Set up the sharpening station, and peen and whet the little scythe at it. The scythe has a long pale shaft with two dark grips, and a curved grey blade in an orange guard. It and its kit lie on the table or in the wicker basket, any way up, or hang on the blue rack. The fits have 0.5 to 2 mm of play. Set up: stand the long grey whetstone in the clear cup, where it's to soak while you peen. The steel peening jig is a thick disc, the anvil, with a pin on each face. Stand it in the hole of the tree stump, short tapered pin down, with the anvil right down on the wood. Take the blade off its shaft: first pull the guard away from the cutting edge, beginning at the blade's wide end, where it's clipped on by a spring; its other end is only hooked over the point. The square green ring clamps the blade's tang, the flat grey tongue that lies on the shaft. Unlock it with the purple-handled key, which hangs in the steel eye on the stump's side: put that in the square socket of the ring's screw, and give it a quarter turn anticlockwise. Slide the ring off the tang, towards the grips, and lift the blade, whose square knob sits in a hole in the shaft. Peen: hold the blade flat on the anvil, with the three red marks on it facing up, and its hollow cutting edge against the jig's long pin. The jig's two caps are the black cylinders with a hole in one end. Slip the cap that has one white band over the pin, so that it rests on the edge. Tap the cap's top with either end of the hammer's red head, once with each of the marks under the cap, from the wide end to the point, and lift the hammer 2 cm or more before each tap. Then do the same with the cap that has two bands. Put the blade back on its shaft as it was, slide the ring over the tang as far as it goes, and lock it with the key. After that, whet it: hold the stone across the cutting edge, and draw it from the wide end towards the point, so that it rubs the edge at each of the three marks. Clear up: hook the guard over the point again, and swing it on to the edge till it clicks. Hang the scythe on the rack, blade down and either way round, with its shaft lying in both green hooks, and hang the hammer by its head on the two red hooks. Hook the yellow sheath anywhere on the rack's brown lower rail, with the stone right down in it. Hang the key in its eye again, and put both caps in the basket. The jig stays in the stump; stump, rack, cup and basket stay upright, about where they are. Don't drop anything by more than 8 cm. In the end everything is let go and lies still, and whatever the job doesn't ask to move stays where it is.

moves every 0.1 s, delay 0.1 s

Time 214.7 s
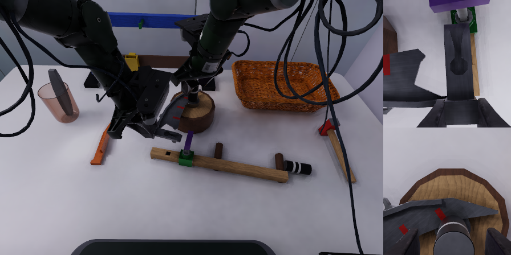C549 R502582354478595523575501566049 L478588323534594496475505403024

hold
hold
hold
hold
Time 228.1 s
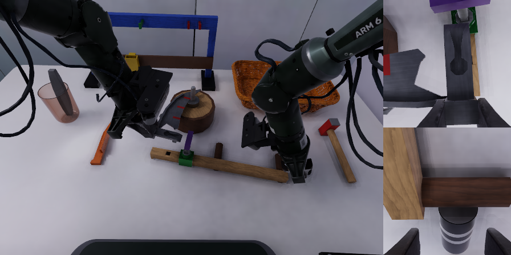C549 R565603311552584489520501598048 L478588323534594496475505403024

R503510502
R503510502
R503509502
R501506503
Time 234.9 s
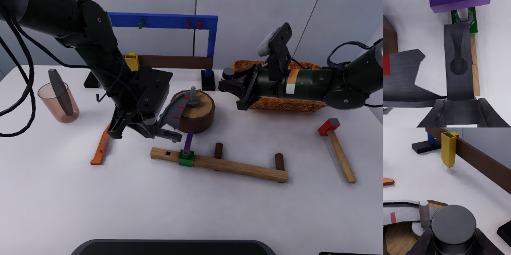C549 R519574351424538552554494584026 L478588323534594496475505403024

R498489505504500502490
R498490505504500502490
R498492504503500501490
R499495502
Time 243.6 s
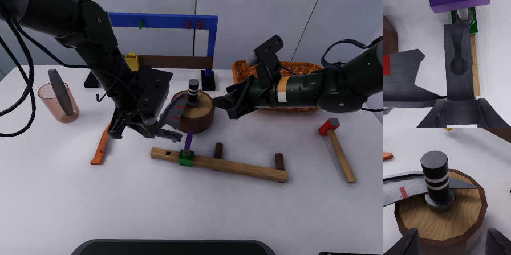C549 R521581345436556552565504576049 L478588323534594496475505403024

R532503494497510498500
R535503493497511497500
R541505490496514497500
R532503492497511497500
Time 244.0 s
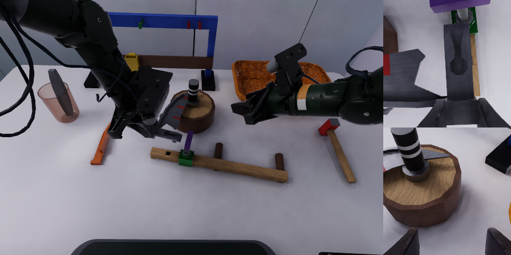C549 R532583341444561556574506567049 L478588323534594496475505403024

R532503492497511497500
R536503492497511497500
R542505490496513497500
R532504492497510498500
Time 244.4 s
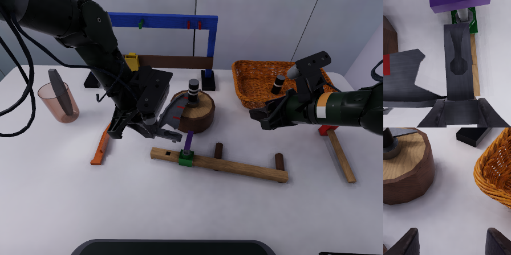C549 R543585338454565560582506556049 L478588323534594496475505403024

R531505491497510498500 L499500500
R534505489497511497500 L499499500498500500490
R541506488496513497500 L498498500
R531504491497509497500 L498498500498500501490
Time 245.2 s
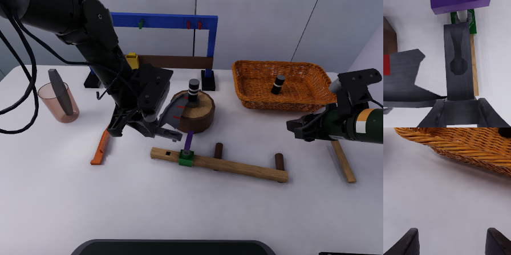C549 R566589332473572564594505533049 L478587323534594494475503403024

R531505490496510497500 L502500510
R535505488496511497500 L503499514
R542506487495513497500 L504499517
R531505489496510498500 L503500514
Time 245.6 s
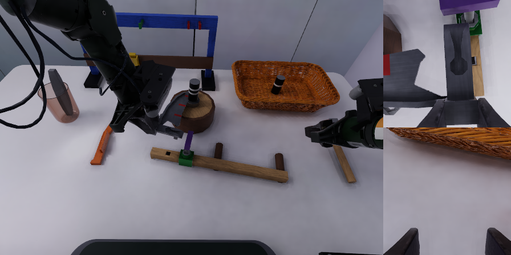C549 R577591328484575564598504521049 L479587325533594493475502403024

R531505489496510497500 L503500514
R535505489496511497500 L503500516
R539506487495512497500 L503499518500500500490
R531505490496509497500 L503499515
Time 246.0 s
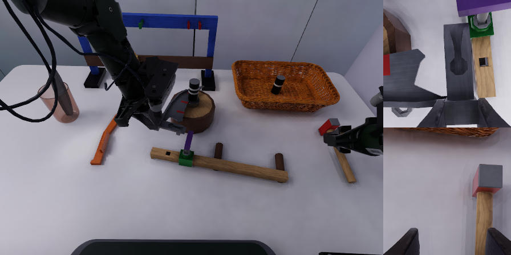C549 R588593324493579561600502508049 L481587328533594492474501404024

R519502495498505498500 L503500518
R510500500 L504500522
R505500502 L504499526
R504500502 L504500526
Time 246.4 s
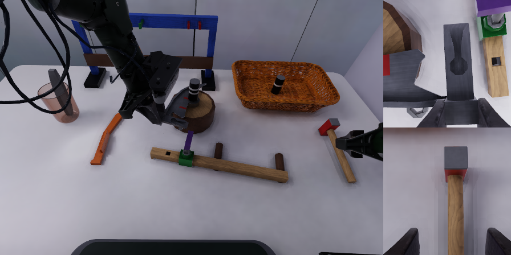C549 R593594321498580560600501501049 L482586333533594491472500404024

R504500502 L503500522
R503500502 L502500520502498499490
R503500502 L502501518503498499490
L502502517503497499490
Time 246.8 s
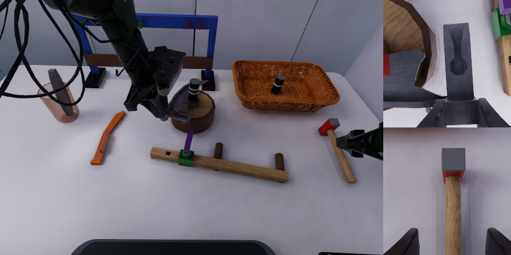C549 R594594322498580560600501501049 L483586337532594490471500404024

L503503516504497499490
L505504516505497498490
L505504514505496498490
L503503512504497498490
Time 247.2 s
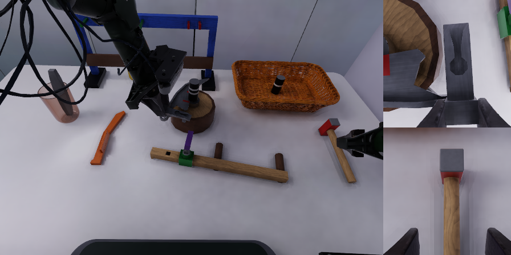C549 R594594322499580560600501502049 L484587339533594491471501404024

L502502511504498498490
L502502509503498499490
L502502509503498499490
L502502509503498499490
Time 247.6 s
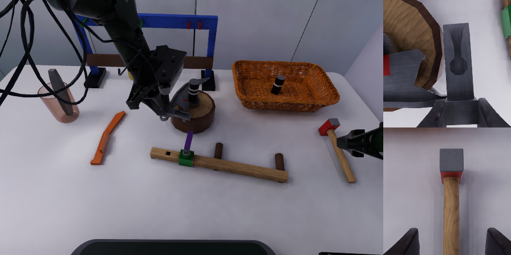C549 R594594322499580560600501502049 L484587339533594492471502404024

L502502509503498499490
L502502509503498499490
L502502508503498499490
L501501507
L501501505
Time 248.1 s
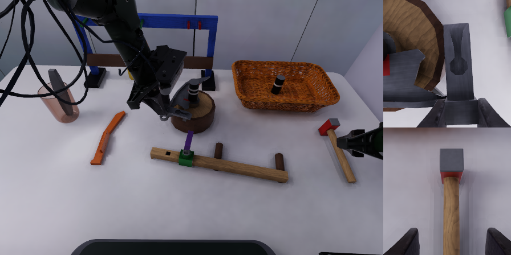C549 R594594322499580560600501502049 L484587340533594493471503404024

L501501505
L501501504
L501501503
L501500503
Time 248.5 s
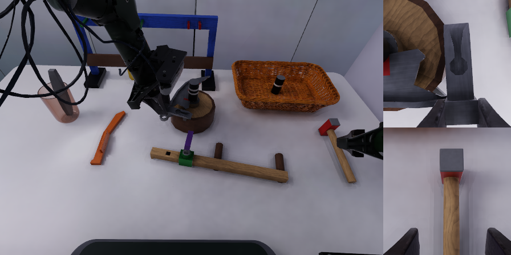C549 R594594322499580560600501502049 L484587340533594493471504404024

L501500503
L501501503
L501501503
L501501503
L500501503
L501501503
L501501503
L501500503
L500500503
R500505504500501500480 L501500503
R499510508500501500480 L500501503
R499514512500501500490 L500501503
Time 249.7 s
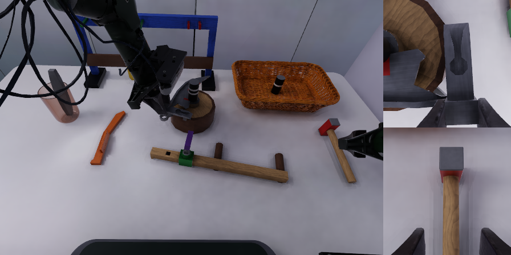C549 R595595322499581559600500502036 L484587340533594494471504404024

R499514514 L500500502
R499511513 L500500502
R499508513 L500500502
R498506513503501501500
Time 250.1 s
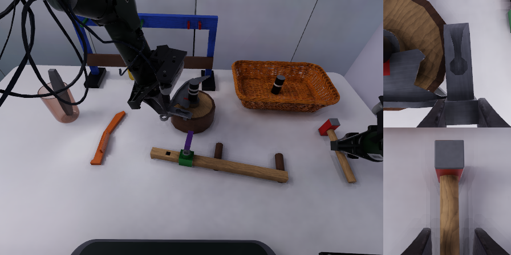C549 R595601325500582557600500501031 L484587341534594494471504404024

R498505512503501501500
R498502509503501500500
R498502509
R498502509
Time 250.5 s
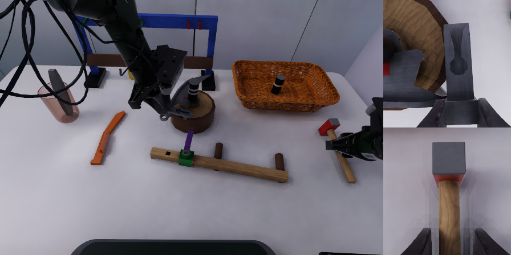C549 R595603327500582558600500500031 L484587341534594495472505404024

R498503510
R499503510
R498501508
R498499506
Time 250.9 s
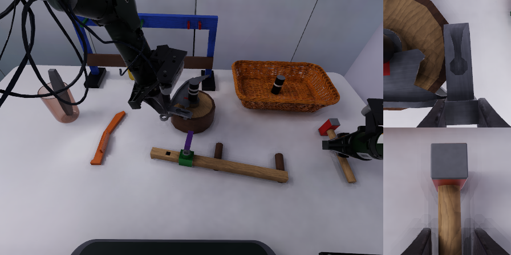C549 R595605328500582557600500500031 L484587341534594495472505404024

R498497505
R498497505
R498497505
R498497504
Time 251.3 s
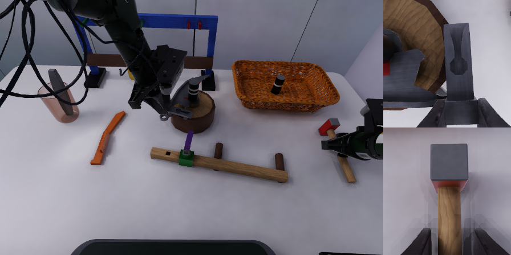C549 R595606329500582558600500500031 L484587341534594495472505404024

R499497504
R499498502
hold
hold
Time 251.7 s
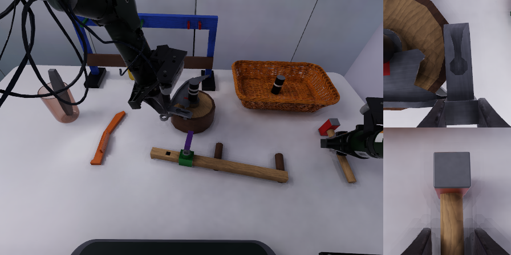C549 R594605330500581559600500500031 L484587341534594495472505404024

hold
hold
R500500500500500500469
R500500500500500500469
R500500500500500500484
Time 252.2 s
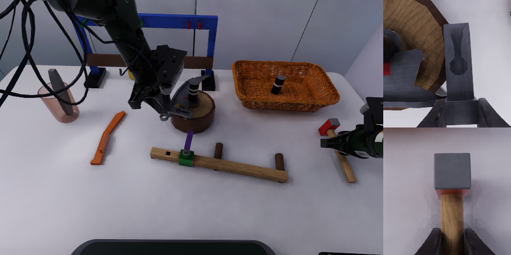C549 R594605330500581559600500500016 L484587341534594495472505404024

R500500500500500500485
R500500500500500500485
R500500500500500500485
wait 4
R500488500
R500476500
R495468500500498499490
R491466502500496497490
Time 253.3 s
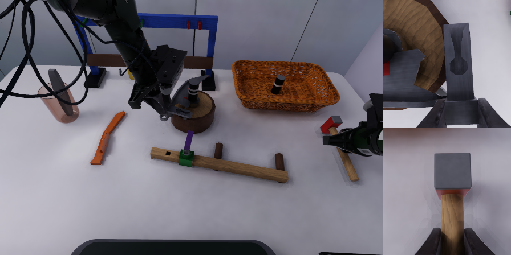C549 R594601330500581559600501500016 L484587341534594495472505404024

R480471504500492494490
R471475506500490491490
R471480506501490490490
R470481506501490490490
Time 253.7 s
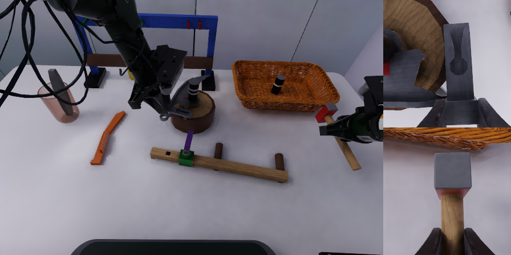C549 R586592332498580559599495510016 L484587341534594495472505404024

R468481505502489491490
R466480505502488491490
R464478507502488492490
R464477508502489493490
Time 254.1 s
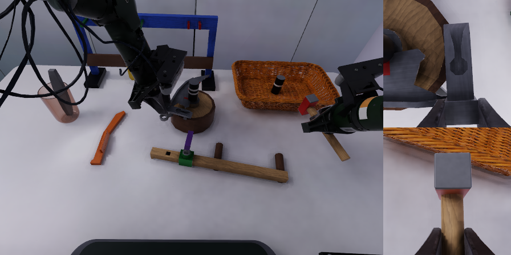C549 R574587334497580560596485524016 L484587341534594495472505404024

R464476509502490494490
R477482507502494495490
R476482506501494497490
R473480506501494497490
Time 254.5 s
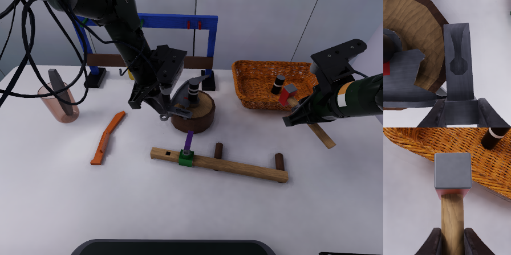C549 R563582336494579561591480535016 L484587341534594495472505404024

R466477507501492497490
R475481506501494498490
R475481506500494499490
R471480507499494500490
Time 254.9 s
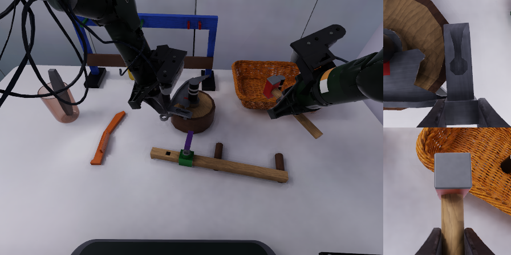C549 R553577338491580560588478543016 L484587341534594495472505404024

R464478508498493500490
R473483506499495501490
R473486505497495501490
R470487504495495501490
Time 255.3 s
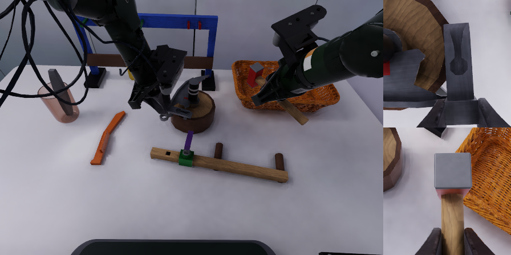C549 R542571341486580559585479549016 L484587341534594495472505404024

R464485506494494501490
R472488504496495501490
R472489504495495502490
R468489504494495503490
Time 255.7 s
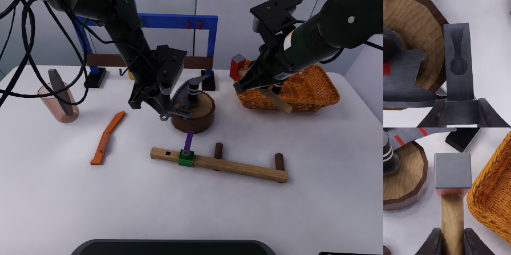C549 R532567343481582554582483555016 L484587341534594495472505404024

R464487505493494504490
R471489504494495503490
R476493503494495502490
R479497502494495501490
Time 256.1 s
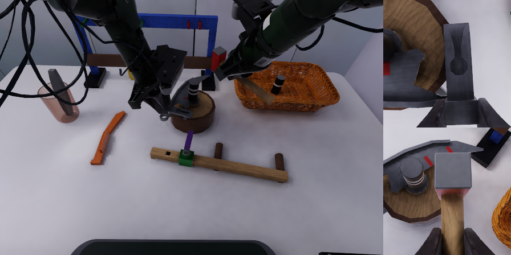C549 R522564344475585547579490560016 L484587341534594495472505404024

R480498502494495501490
R482498502495496501490
R485498502496497501490
R488498501497498501490
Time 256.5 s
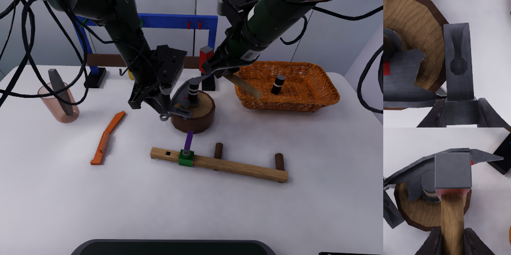C549 R515564345472587540577495564016 L484587341534594495472505404024

R490497501497498501490
R491497501497498501490
R491497501497498501490
R490497500498498501490
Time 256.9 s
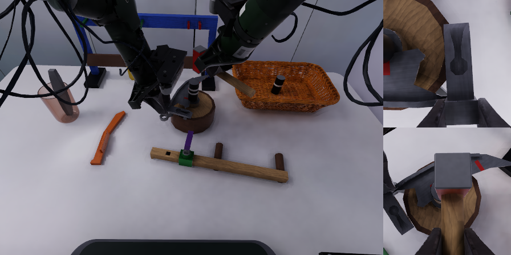C549 R512564346470588537576499565016 L484587341534594495472505404024

R493497500
R496497500
R499497500
R500497500
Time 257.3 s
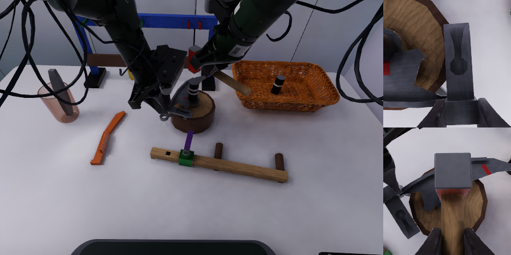C549 R510564346469588536575500566016 L484587341534594495472505404024

R500497500
R500498500
hold
hold
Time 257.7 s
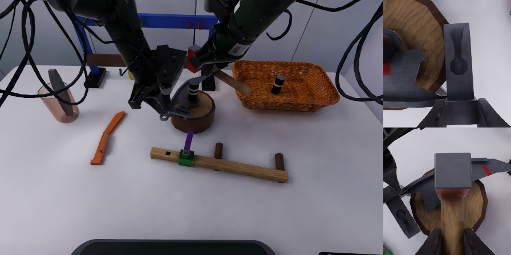C549 R510563346469588535575500566016 L484587341534594495472505404024

hold
R500514500
R500529501 L501500500
R500542501
R501538501
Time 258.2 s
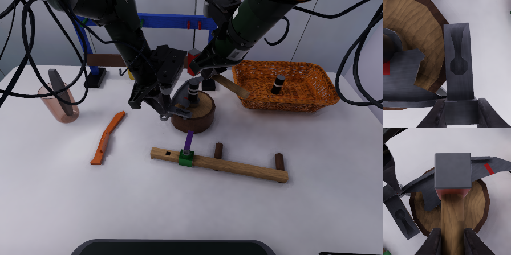C549 R509568346468588535574500567016 L484587341534594495472505404024

R501529501
R502527500
R504511496498500498490
R505495493496500497490
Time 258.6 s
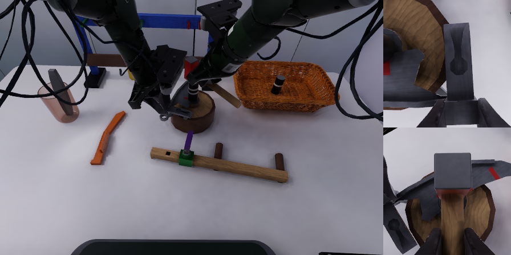C549 R508572348465585539574500567016 L484587341534594495472505404024

R507481491495500496490
R506481493496500497490
R505477497
R503476500
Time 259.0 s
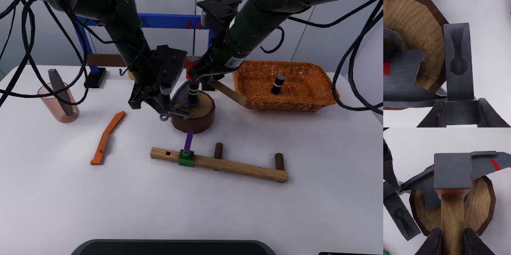C549 R509569346468589534574501567016 L484587341534594495472505404024

R503483500 L500498499
R503489500 L499497497
R502494500 L497497492
R502495500 L495498486
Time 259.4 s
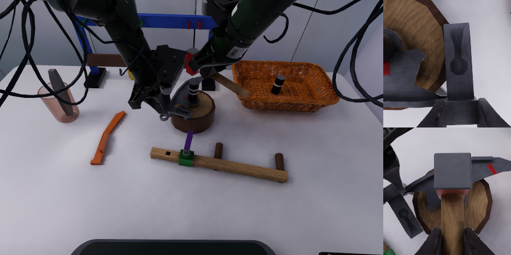C549 R509565346468589534574501568016 L484587341534594495472505404024

R502495501 L494498481499500500490
R502495501 L493497480
R501497501 L492497481
L492497483
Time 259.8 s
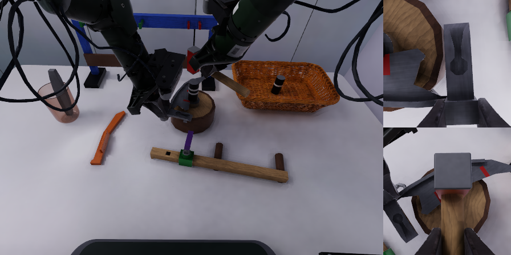C549 R509564346468588534574500567016 L484588338535594497474506404024

L492497485
L492496485
L492496485
L494497487
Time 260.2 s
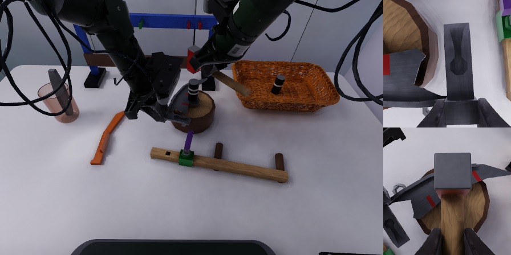C549 R509564346468588535574500567016 L483588335535594497475506403024

L497497489
L498499492
L498500492
L497499492
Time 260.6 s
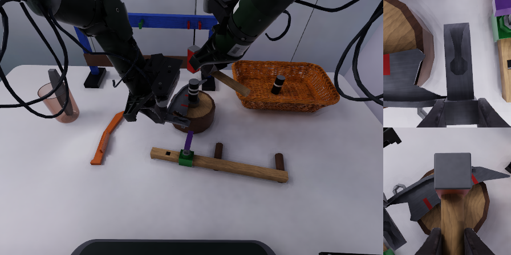C549 R509564346468588535574500567016 L483588334535594497475506403024

L497499492
L497499493
L497499492
L497499492
L497499493
L498499494
L498499495
L498499495
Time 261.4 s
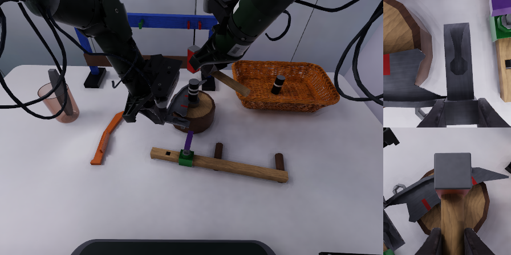C549 R509564346468588535574500567016 L483588334535594497474506404024

L499500496
L499500498
hold
hold
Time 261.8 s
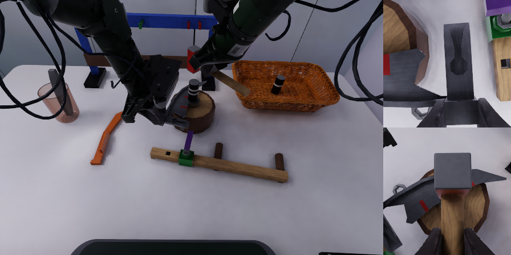C549 R509564346468588535574500567016 L482588333535594496474505404024

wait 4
R500515500 L501500499
R500530500
R500543500
R500540500
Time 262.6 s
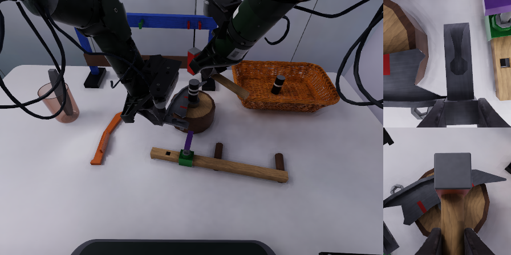C549 R509567346468588536574500567016 L482588333535594496474505404024

R500534500
R500528500
R502512497
R504496495496500498490
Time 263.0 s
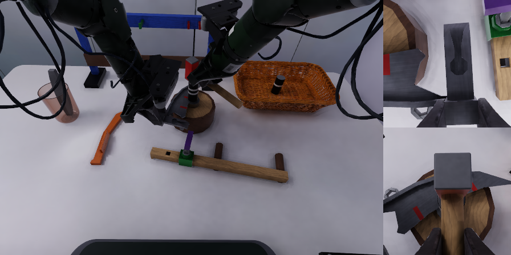C549 R508572348466586539574499567016 L482588333535594496474505404024

R505483493495500497490
R505482494496500497490
R503479497
R502481498
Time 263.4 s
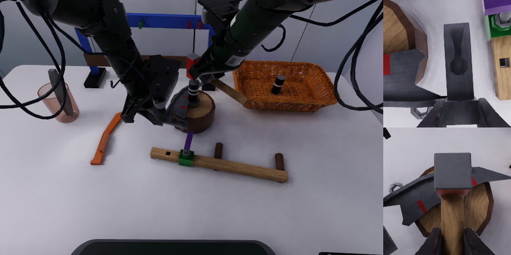C549 R509568346468588535574500567016 L482588333534594496473505404024

R501489498 L500498499
R501495498 L499496498
L496497493500499500490
L493497488
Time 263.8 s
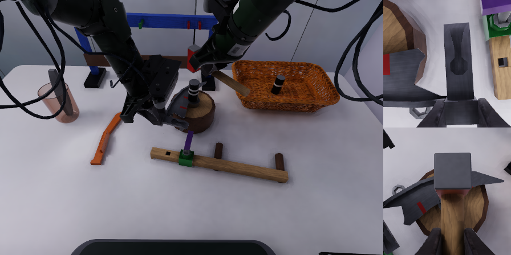C549 R509564346468588535574500567016 L482588332534594495473505404024

L492498486
L493499488501497499490
L495499493502497499490
L496499495502497499490
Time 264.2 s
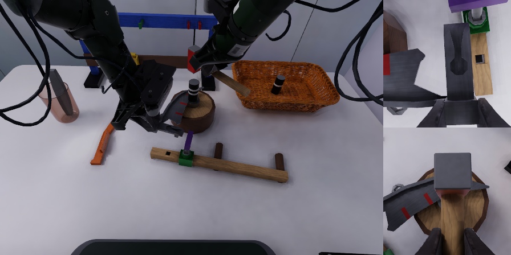C549 R510564346469588535574500567016 L479587326533594494473503404024

L497499496502497499490
L497499496501497499490
L497498497501497499490
L500499499501498498490
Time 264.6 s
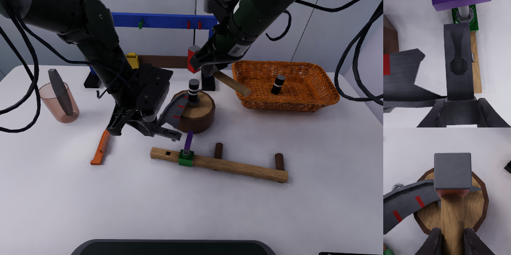C549 R510564346469588535574500567016 L478587324533594494473504404024

L502500501501498498490
L503501502
L503502503
L503502503
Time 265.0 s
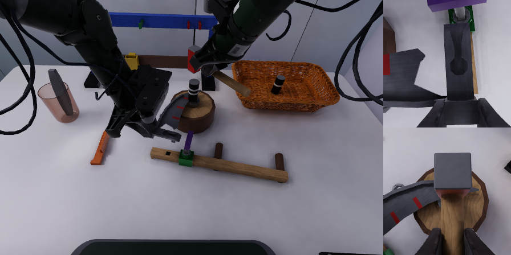C549 R510564346469588535574500567016 L478587323534594494474503403024

L503502503
L503502503
L503502503
L502502503
L502502503
L502501503
L502501503
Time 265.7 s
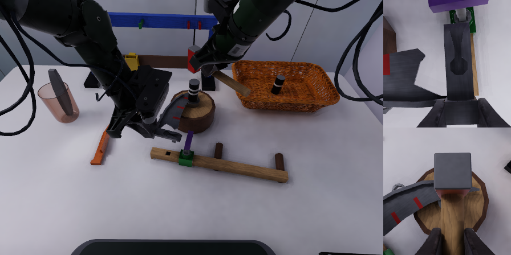C549 R510564346469588535574500567016 L478588323534594495475504403024

L501500503
L501500502
L501500502
L501500502
L501500502
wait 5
R500515501
R500530501
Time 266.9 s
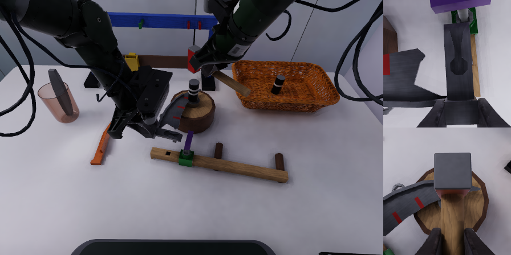C549 R510564346469588535574500567016 L478588323535594495475505403024

R500543501
R499539502
R499533502
R500529502
